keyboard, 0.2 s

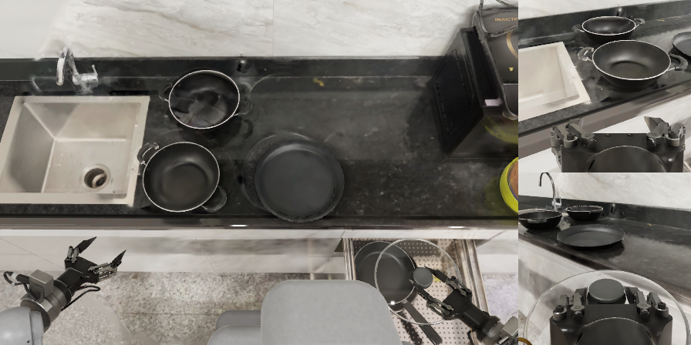R 390 1059 205, -60 35 72, 77 0 64, 54. L -404 1020 279, 32 58 75, 92 -1 -38, 88. Camera 1555, -2 90 43, 100 2 0

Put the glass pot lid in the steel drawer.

R> d7 f52 s2 x42
